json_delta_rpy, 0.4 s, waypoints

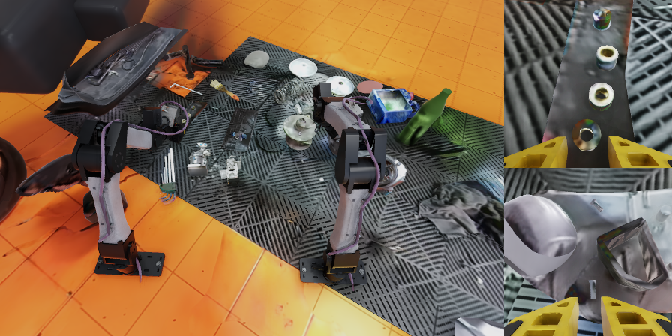R 486 -376 105, 33 -60 -72, -90 -43 -6, 14. L 535 263 21, 78 -20 -59, -24 -97 1, 26. Camera -173 -49 848, 54 0 -84, 3 -100 2

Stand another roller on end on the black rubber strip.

{"right": {"position": {"x": 0.1, "y": 0.0, "z": -0.1}, "rotation": {"roll": 0.0, "pitch": 0.1, "yaw": 0.1}}, "left": {"position": {"x": -16.6, "y": -0.7, "z": 40.2}, "rotation": {"roll": 0.4, "pitch": -0.7, "yaw": -0.7}, "grip": 0.38}}
